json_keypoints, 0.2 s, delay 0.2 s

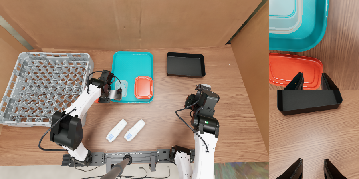R 286 -341 234, 68 -22 -70, -29 -96 2, 21. L 351 139 82, 10 4 -99, -99 6 -10, 22. Camera 54 -33 945, 37 0 -93, -4 -100 -1
{"right": {"points": [204.2, -314.6, 318.3, 291.6, -321.2, 233.8, 279.6, -360.7, 234.6]}, "left": {"points": [339.0, 133.9, 201.3, 330.0, 140.0, 79.9, 372.1, 137.6, 84.0]}}

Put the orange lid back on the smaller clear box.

{"right": {"points": [204.2, -314.6, 318.3, 291.8, -320.7, 233.8, 279.5, -361.2, 234.6]}, "left": {"points": [347.5, 186.3, 222.7, 331.0, 188.8, 102.0, 372.6, 184.4, 103.5]}}
